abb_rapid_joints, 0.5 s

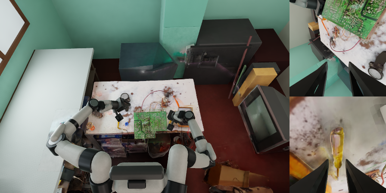R joints -8 43 -12 -100 -69 -48 -60, 473 -228 19, 25 10 -96, 41 89 20, 30. L joints -53 57 -57 -96 -45 -42 -10, 476 100 235, 29 -72 -63, -7 64 -76, 37. Camera -83 -45 1239, 53 2 -85, 0 -100 -3
T_ROB_R: MoveAbsJ [-8.0,42.8,-11.9,-99.9,-69.0,-48.0,-60.0], vmax, fine, tool0;
T_ROB_R: g_MoveTo 30.1;
T_ROB_L: MoveAbsJ [-53.0,57.3,-56.9,-96.0,-45.1,-41.6,-10.3], vmax, fine, tool0;
T_ROB_L: g_MoveTo 37.4;

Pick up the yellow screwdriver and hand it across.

T_ROB_R: MoveAbsJ [-8.0,42.7,-11.9,-99.6,-69.3,-48.4,-59.4], vmax, fine, tool0;
T_ROB_R: g_MoveTo 0.0;
T_ROB_L: g_MoveTo 38.6;
